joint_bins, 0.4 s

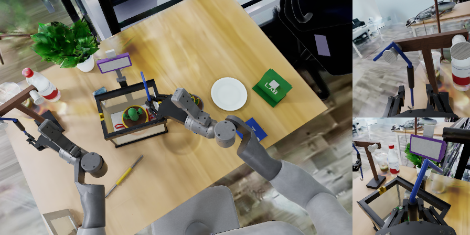R joints 21 19 -42 -102 27 26 4, 487 108 274, 63 76 -19, 77 -64 1, 16. L joints 0 26 7 -97 -26 16 58, 484 502 205, 64 76 -13, 73 -65 -20, 39. Camera 177 83 1025, 31 -6 -95, -18 -98 0

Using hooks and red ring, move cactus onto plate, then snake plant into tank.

127 128 127 130 127 126 128 0 123 127 127 134 128 128 129 141
